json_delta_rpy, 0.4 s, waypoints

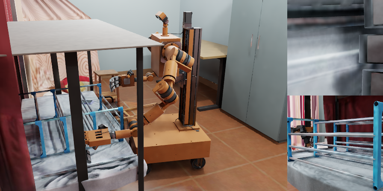R 321 -323 216, -5 99 12, -59 -12 80, 114, tips -130 -31 146, -226 -161 109, -204 -194 105, -175 -219 94. L 635 629 68, -9 -23 -97, 63 74 -24, 35, tips -135 61 127, -130 103 125, -106 129 125, -82 154 114. Base. Camera 590 2127 964, -17 -92 -34, -98 18 0

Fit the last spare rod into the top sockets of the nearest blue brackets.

{"right": {"position": {"x": 0.0, "y": -0.1, "z": 0.1}, "thumb": {"thumb_x": -0.8, "thumb_y": -0.6, "thumb_z": -0.5}, "index": {"index_x": 0.7, "index_y": 0.5, "index_z": 0.4}, "middle": {"middle_x": 0.3, "middle_y": 0.3, "middle_z": 0.1}, "ring": {"ring_x": 0.5, "ring_y": 0.4, "ring_z": 0.3}}, "left": {"position": {"x": 1.3, "y": -4.1, "z": -3.1}, "grip": 0.28, "thumb": {"thumb_x": -0.1, "thumb_y": -0.2, "thumb_z": 0.1}, "index": {"index_x": 0.2, "index_y": -0.2, "index_z": 0.0}, "middle": {"middle_x": 0.2, "middle_y": -0.2, "middle_z": 0.0}, "ring": {"ring_x": -0.6, "ring_y": 0.6, "ring_z": 0.1}}}
